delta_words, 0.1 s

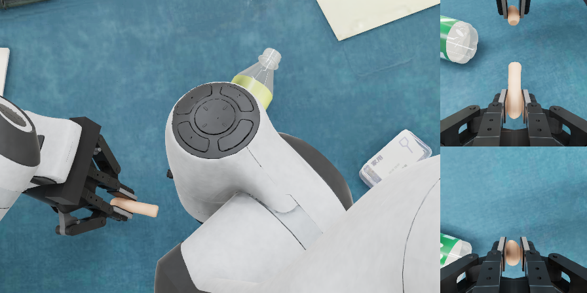R 3 767 179, 2 100 -1, -16 -1 -99, 16. L -129 774 204, 55 83 -12, -21 0 -98, 16. Camera 838, 0 94 34, 100 0 0

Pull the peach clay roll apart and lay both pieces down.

R right 11 up 2 near 4 cw 1 tipleft 1 close 15 L left 16 down 2 away 5 cw 1 close 16
